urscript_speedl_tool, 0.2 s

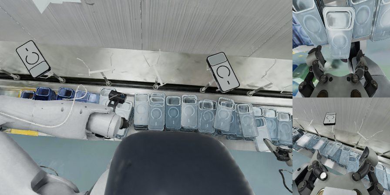R 482 695 34, -29 28 91, 95 -1 30, 121. L -124 851 92, 5 99 14, 96 -1 -28, 100. Camera 1066, 0 97 23, 100 0 0

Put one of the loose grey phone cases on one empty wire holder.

speedl(in_tool([0.000, 0.000, 0.000, 0.00, 0.00, 0.00]), a=5) # right
rq_move(0) # right
speedl(in_tool([-0.002, 0.005, 0.067, -0.03, -0.01, -0.02]), a=5) # left
rq_move(43) # left
